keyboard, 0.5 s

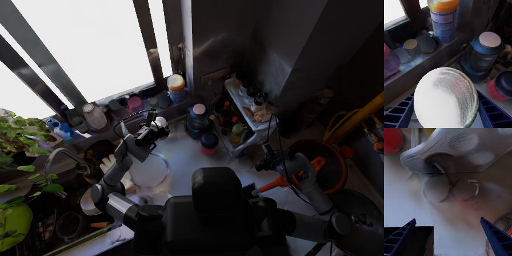R 371 1182 426, -18 88 44, 92 0 39, 103. L -192 1013 576, 22 59 78, 96 0 -27, 84. Camera 1352, -2 88 48, 100 2 0

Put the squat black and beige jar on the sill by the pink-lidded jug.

L> a64 r27 w26 q9 x23
